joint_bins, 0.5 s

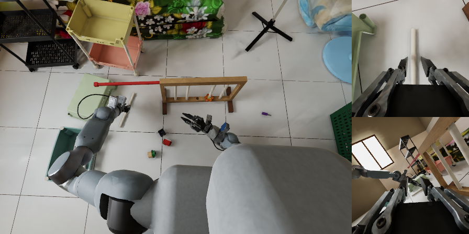R joints -56 74 -16 52 59 27 -63, 367 88 209, 37 90 22, 83 -21 -52, 33. L joints 53 -39 8 -60 -47 19 14, 473 447 33, 51 -13 -85, -25 -97 1, 34. Camera 75 114 1201, 28 1 -96, 6 -100 0

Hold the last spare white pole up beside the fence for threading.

128 128 128 128 128 128 128 85 123 121 131 140 132 124 131 84
